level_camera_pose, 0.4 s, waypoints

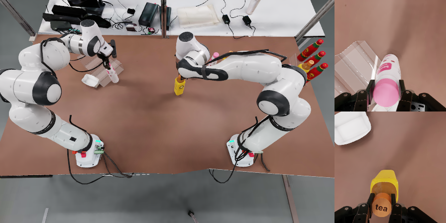R 101 972 613, 5 100 2, 39 0 -92, 31. L -404 1008 722, 0 100 -1, 21 -1 -98, 41. Camera 1213, 1 94 35, 100 -1 0
R525743403505600502539500408031 L399752431500600499521499402041

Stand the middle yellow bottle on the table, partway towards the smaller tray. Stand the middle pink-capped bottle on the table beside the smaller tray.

R520749403507600502538499407000 L398754428500600500521500402001
